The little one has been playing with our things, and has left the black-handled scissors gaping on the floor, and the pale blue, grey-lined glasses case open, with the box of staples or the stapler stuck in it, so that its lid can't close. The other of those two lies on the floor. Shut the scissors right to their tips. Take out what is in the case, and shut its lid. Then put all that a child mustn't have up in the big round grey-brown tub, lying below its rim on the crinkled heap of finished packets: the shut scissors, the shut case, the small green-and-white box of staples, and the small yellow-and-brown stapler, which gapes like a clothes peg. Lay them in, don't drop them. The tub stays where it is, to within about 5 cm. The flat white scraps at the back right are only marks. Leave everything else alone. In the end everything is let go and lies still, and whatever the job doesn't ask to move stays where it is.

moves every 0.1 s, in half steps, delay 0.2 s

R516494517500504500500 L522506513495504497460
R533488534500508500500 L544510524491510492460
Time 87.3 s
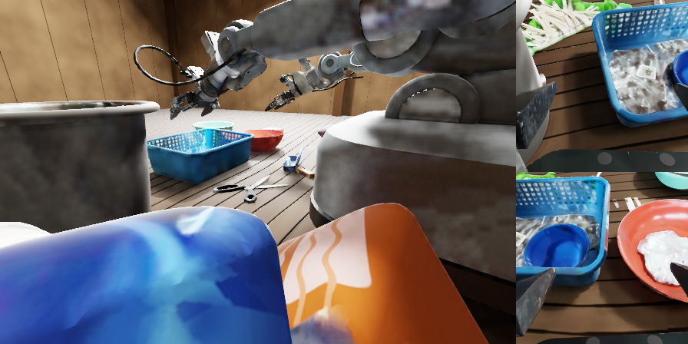C520 R511527513427558536545501589101e651469456 L446524429438555556567499574102e559475325

R545484546500510500500 L559508538491514492460e471496478
R547482547500510500500 L558506540489514491460e462498477
R534486532500508500500e522480513 L545504530492510493468
R534486532500508500500e523478516 L542500530494510494480
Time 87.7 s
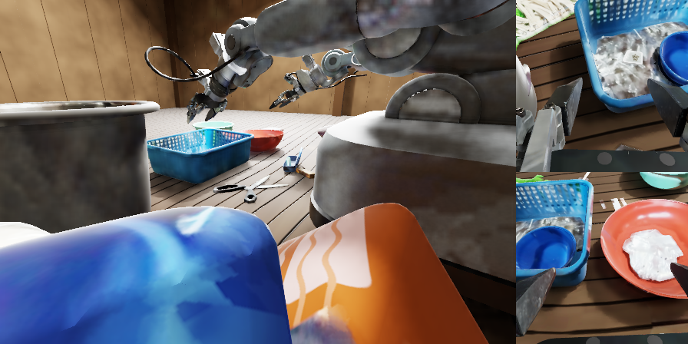C520 R518525520429558540550501587101e654467455 L455527433446563556572500570054e557474324

R542486539500510500500 L555510533489512491493e470504496
R533488534500508500500 L542504530491510495500e458502489
R533486534500508500500 L542502530493512496500
R541484541500510500500 L555510533491514492500
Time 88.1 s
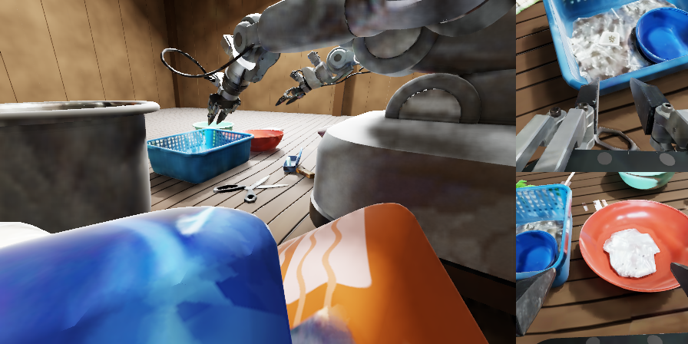C520 R525522528432559544555501583101e658464457 L465530439454569555576500564029e549474322

R536488533501508498500e521478515 L545506530491512495500e375482478
R534488532500508500500e523474521 L546504532490512497500e383486500
R541484541500508500500 L554508538490514494500
R536488533501508498500 L542504530493512496500
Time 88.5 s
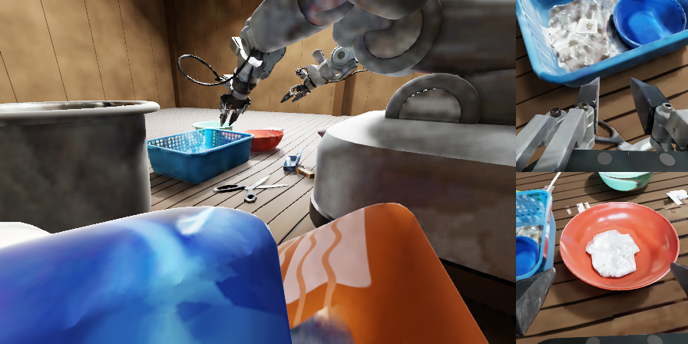C520 R532520534435559548560501580101e661461457 L474532443461575554580499560029e529472316

R534486532501508498500 L542506528491512495500e415490528
R540486538500510500500 L554512530486514492500e397488543
R535488535502508501500e518478513 L538506530491512495500
R534488532500508500500e520474517 L541508529491512495500
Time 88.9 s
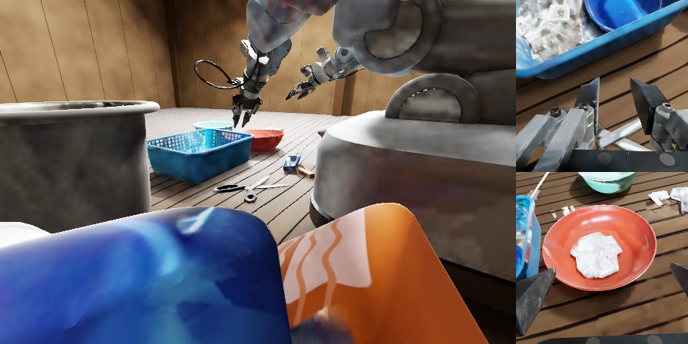C520 R540516543438559553565500576101e664457458 L486534450470581550585498552029e510470321

R545488541498510499500 L552516529488512493500e427492559
R535490535500508500500 L541508529491512495500
R531492530501506498500 L537510527493514496500
R534492530498508499500e513480513 L550516530492518493500e446490559
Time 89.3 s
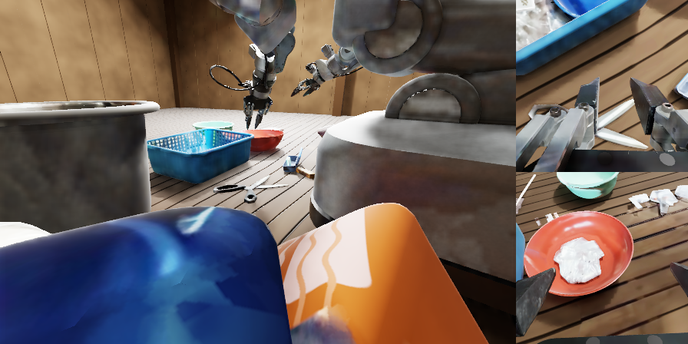C520 R547513550441558557570501572101e667454460 L496536456479586547589497545029e496469332

R528494526500506500500e516478517 L538512525493514496500e448486551
R514500511 L534512525496518500500
R506504501 L551516531499524497500
L542514523499520497500
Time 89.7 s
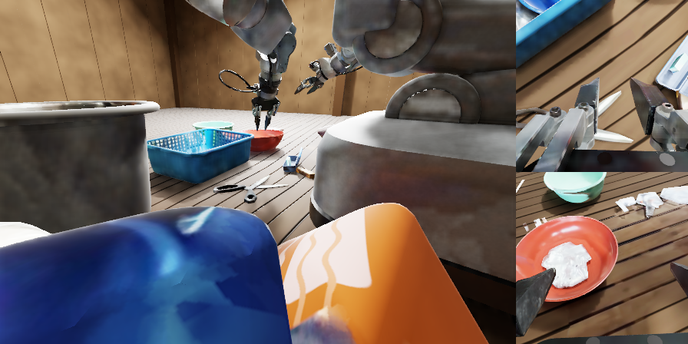C520 R551511555444558559573501569101e669451461 L503538460487589544593495537029e488468340

Re507486516 L538516523498522499500e459480545
Re509484520 L550520530499528497500e455476559
R503504499 L538514525498520499500
R501504498 L532522524498520499500
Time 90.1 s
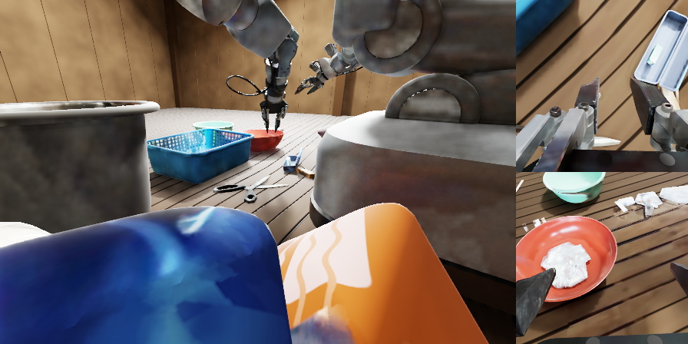C520 R552511556444558559573501569101e669450462 L513541466496589545597493522029e482466348

L543532529499528497500e467478562
L530528520498522499500e463470557
Re506486518 L513528517497518501500
Re507484519 L514532520498520499500
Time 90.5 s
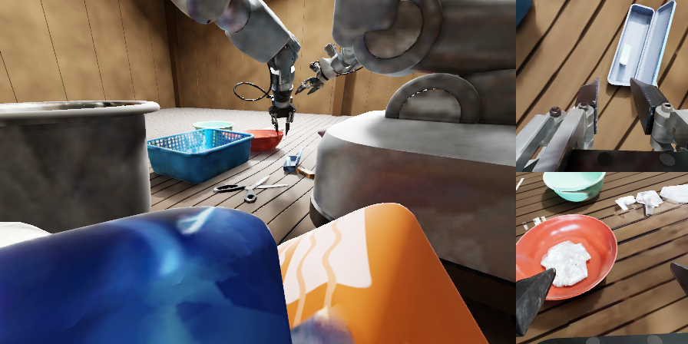C520 R552512555444558559573501569101e670449463 L524546472508589545600490502029e476462361

L511532516498518499500e473468552
L505526510498514499500e469462551
L498522511499512502500
L498520508500508500500
